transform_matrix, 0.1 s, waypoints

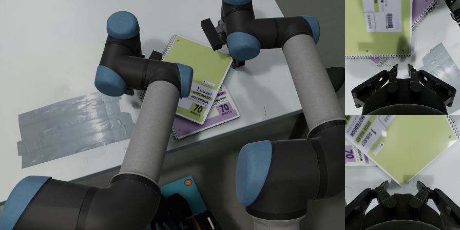R 850 -217 34, 2 -5 -100, 98 19 1, 85. L 790 91 37, 0 0 -100, -82 57 0, 29. Camera 144 86 1141, 43 -8 -90, -17 -98 0
right matrix: -0.193 0.981 0.020 0.850 0.980 0.194 -0.051 -0.217 -0.054 0.010 -0.998 0.034; gripper: 0.085
left matrix: -0.566 -0.824 -0.001 0.790 -0.824 0.566 0.000 0.091 0.001 0.001 -1.000 0.037; gripper: 0.029

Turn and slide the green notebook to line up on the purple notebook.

right matrix: -0.201 0.980 0.011 0.849 0.978 0.201 -0.052 -0.215 -0.053 0.001 -0.999 0.018
left matrix: -0.559 -0.829 -0.005 0.787 -0.829 0.559 0.005 0.087 -0.001 0.007 -1.000 0.023; gripper: 0.001
